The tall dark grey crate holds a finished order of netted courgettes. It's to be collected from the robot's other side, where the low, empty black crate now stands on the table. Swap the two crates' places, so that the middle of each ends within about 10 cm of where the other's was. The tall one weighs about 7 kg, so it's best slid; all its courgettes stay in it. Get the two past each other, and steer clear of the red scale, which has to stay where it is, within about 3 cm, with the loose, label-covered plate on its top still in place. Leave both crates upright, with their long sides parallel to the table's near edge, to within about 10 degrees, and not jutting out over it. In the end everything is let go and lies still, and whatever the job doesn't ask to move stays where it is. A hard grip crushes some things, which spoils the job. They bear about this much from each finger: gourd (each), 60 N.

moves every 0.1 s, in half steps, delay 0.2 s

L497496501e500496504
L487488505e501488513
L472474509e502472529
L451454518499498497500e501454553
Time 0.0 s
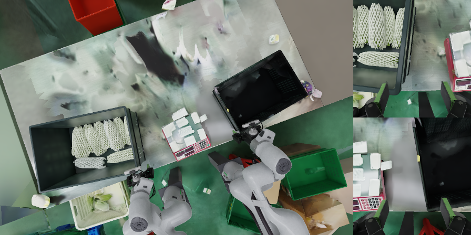C586 R597746253484588544593498538088e638702108 L451745192481588543594503535088e522701061

L426434529e499432578
L402420538498498495500e489414604
L381414546496498494500e476400629
L358412554496500494500e461394649
L337414557495500491500e441396664
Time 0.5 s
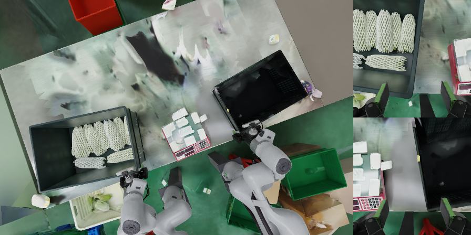C586 R597746253484588544593498538088e638702108 L442737194479588544593503538088e523695069

L317418559497502492500e419402674
L296424557499502493500e397414680
L276434552501504494500e373430680
L259448542502504495500e351450675
L245462532504504495500e330470663
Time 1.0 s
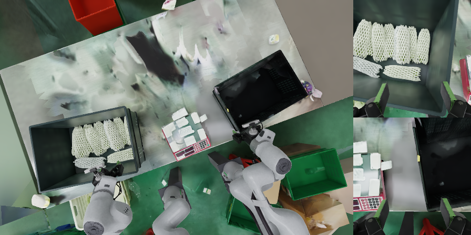C586 R597746253484588544593498538088e638702108 L411723202480588544592501540088e514680094

L235478517506506496500e313494647
L231494502507508499500e300516628
L230510482510508502500e292540605
L235524462511508505500e292560581
L247536445513508506500e296578557
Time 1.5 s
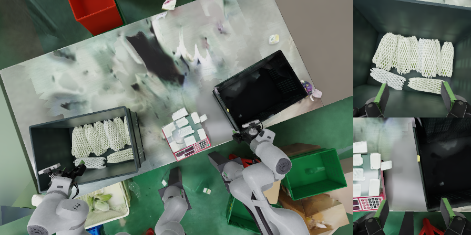C586 R597746253484588544593498538088e638702108 L365720202480586546591499541088e486676119

L263544429515510506500e303592531
L284550420514510508500e316604511
L304554414515510511500e331610496
L329554416515510511500e351612485
L354550419514510513500e373610477
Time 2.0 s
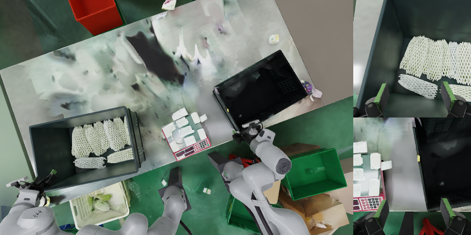C586 R597746253484588544593498538088e638702108 L321732186477583551592501540088e454687127

L379542427512510512500e394604473
L405532438512508512500e414592473
L430518456511508509500e434576476
L453504477509508508500e455556483
L474490495507508505500e472538490
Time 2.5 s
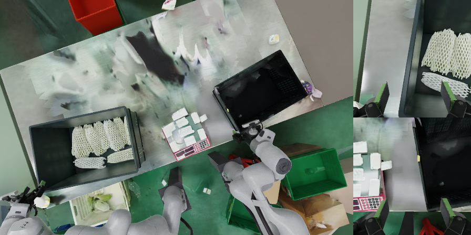C586 R597746253484588544593498538088e638702108 L297745168474579556592503538088e435703123

L486480507507508505500
L494478513505506504500
L497480512505506504500
L498484510505506502500
L499484508505506502500
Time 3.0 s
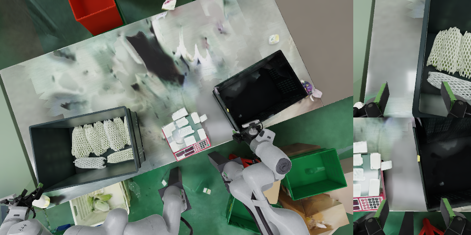C586 R597746253484588544593498538088e638702108 L293747165473577557593505537088e430709121

L497488507505504502500
L497492503
hold
hold
R497498501e500496504
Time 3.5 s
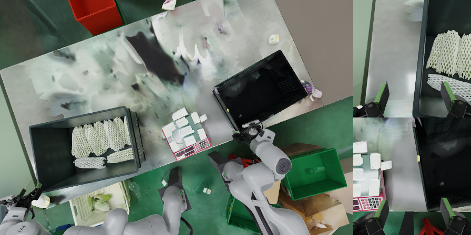C586 R597746253484588544593498538088e638702108 L292745166473576559593505536088e430709121

R488488508499502497500e502486514
R476476516498502495500e503470532
R453458527495504491500e502448555
R430442541492508488500e498426584
R402432553492510483500e490404613
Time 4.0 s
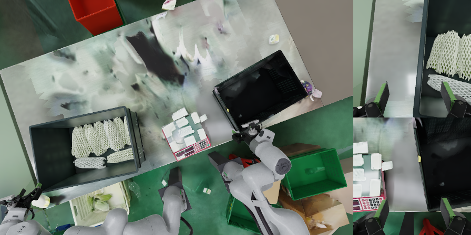C586 R596745253484588545593497538088e638700110 L292745166473575560593505535088e429709121

R374428563491510481500e477392641
R340426565492508479500e460386661
R307430562492508479500e439390679
R272436553494508480500e417400689
R241446537497508481500e393414693
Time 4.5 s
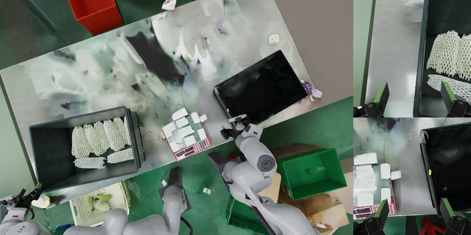C586 R575733259492589545594492534088e637688126 L292745166473575560593505535088e429709121

R213460516500506485500e372434691
R290474510500506489500e394458641
R281484491501506494500e381476631
R268492466502506496500e368492621
R232500428504506502500e347508619
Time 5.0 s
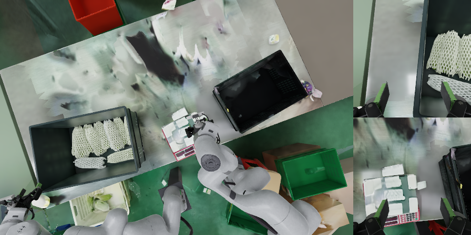C586 R529726260499590544593485533088e622676154 L292745166473575560593505535088e429709121

R293500440502506501500e377512590
R286516421501506503500e363526584
R289526409499508506500e351540575
R273536381499510508500e338556564
R273548356497512512500e331570552
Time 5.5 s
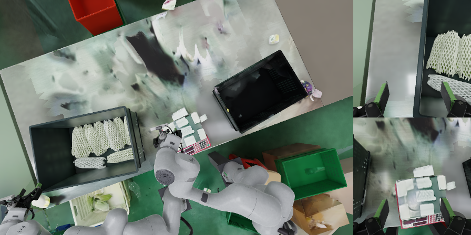C586 R488729245497589545594487532088e601676170 L292745166473575560593505535088e429709121

R292558352495514511500e333580538
R322560363493514510500e347584525
R355554382492516509500e367584514
R386544406492514508500e390576506
R417530431493514506500e414564502
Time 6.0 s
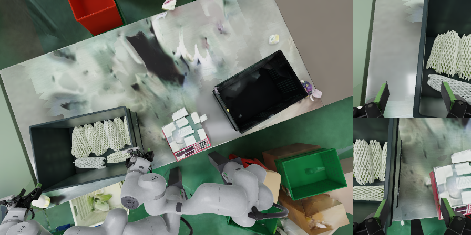C586 R451740216492590542596495528088e576686177 L292745166473575560593505535088e429709121

R444514458496512505500e441548500
R469500482499508502500e462532501
R485492500502506501500
R493488506
R498490505
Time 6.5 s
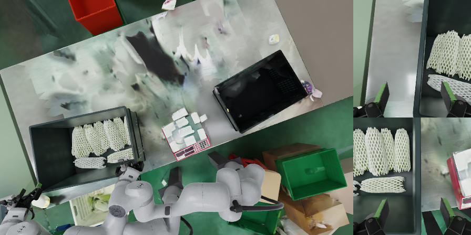C586 R438747203491592539597500524088e564694177 L292745166473575560593505535088e429709121

R498492504
R498494504
R497494503
R495498502
R495500502
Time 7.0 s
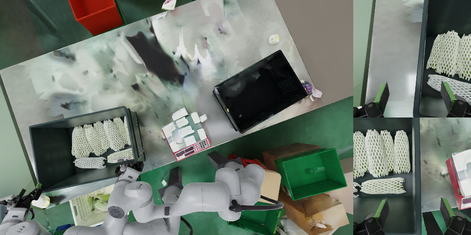C586 R438746203492591540597499522088e563695177 L292744166473575560593505535088e429709121

hold
hold
hold
hold
R503498499
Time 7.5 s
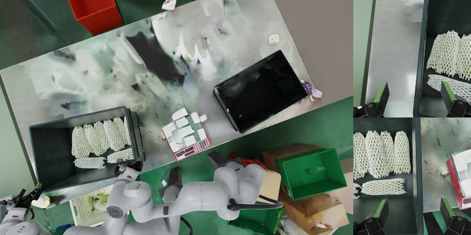C586 R437746204492591540598499522088e562696177 L292745166473575560593505535088e429709121

hold
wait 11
R504508502500500500467 L499510502498500499467
R504516502500500500467 L499518502499502497467
R505540504500500500468 L500542504500504496468
R505562504500500500485 L499564506500506496485
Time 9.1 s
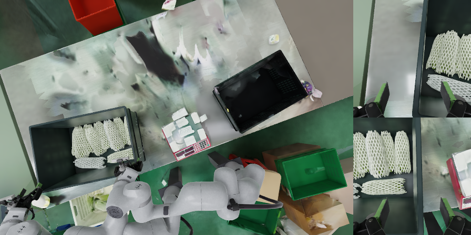C586 R437746204492591540598499522078e562696177 L293745166474576560593505535078e430709121

R504578506 L499582508502508495500
R504584506 L498588510502508495500
R504562506 L493566510503508499500
R505544504 L489548510504506502500
R503528503 L489532510503506503500
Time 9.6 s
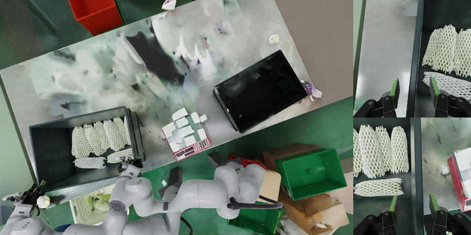C586 R438758205494592539598498521055e562696178 L295756166479577560594500534055e429710121

R501520503 L490524509503506503500
R501516503 L488522508503506503500
R501510503502500505460 L488518508505506504460
R501506503502500505460 L486514507505504504460
R501502503502500505460 L486510507504504506460
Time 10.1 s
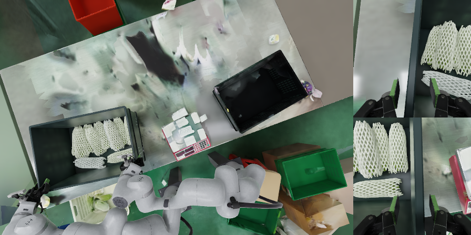C586 R438763205494592539598497522054e562696179 L295761167481577560594498533054e428712122

R501500503500500504463 L487508505504504506463
R501500503500500504479 L500510511504508502480
R507500503501502503486 L503510512503508499484
R509500504502500501489 L503510512503506497484
R509500504500500500489 L503510512503506497484
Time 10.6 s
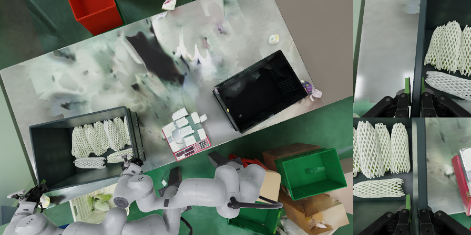C586 R437764205492592539598499522012e562696179 L293761166478577560594501534016e428712121

R509500504500500500489 L503510512503506497490
R509500504 L503510512503506497490
R509500504 L503510512503506497490
R509500504 L503510512503506497490
R509500504 L503510512503506497490
